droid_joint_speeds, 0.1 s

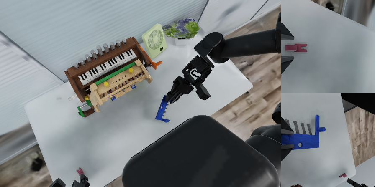R joints -93 -68 137 -100 16 -46 11, 260 -200 123, -15 73 -67, 48 65 59, 18. L joints 0 96 -84 -140 80 -27 52, 168 349 69, 48 12 -87, 24 -97 -1, 30. Camera 163 28 848, 26 -16 -95, -52 -85 0

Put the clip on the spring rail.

[0.11, -0.35, -0.16, -0.51, 0.61, 0.51, -0.56, 1.00, 0.00, 0.00, 0.00, 0.00, 0.00, 0.00, 0.00, 0.72]
